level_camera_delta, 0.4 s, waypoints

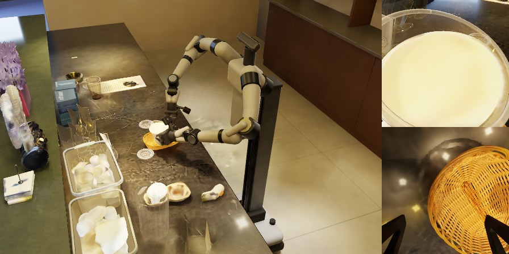R -112 1184 1759, -3 97 -26, -11 -26 -96, 89. L -155 1117 1565, -67 37 64, 68 -1 73, 67. Camera 1261, 0 56 83, 100 0 0

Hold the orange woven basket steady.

R502516500500499500501 L496494516500503501494
